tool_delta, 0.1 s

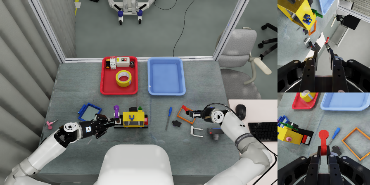R 285 1096 493, -59 69 41, 80 49 33, 14. L -131 999 397, 83 38 41, 13 -84 52, 25. Camera 1292, 0 87 49, 100 0 0

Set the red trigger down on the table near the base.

R507442516513492488486 L469527528503482501499
